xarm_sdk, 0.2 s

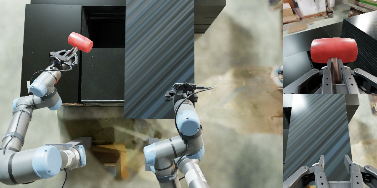R 375 -371 559, 46 -3 -89, -3 -100 2, 47. L 603 159 377, 74 -38 -56, -45 -89 1, 19. Camera 277 -201 1653, 7 0 -100, 0 -100 0
right.set_servo_cartesian([374.7, -370.7, 559.1, 178.7, -27.3, -1.1])
right.set_gripper_position(457)
left.set_servo_cartesian([603.3, 159.5, 377.3, 179.0, -56.1, -25.9])
left.set_gripper_position(181)

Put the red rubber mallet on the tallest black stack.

right.set_servo_cartesian([374.8, -370.6, 559.2, 178.7, -27.3, -1.1])
right.set_gripper_position(460)
left.set_servo_cartesian([620.6, 92.1, 410.1, 179.3, -56.6, -27.1])
left.set_gripper_position(0)
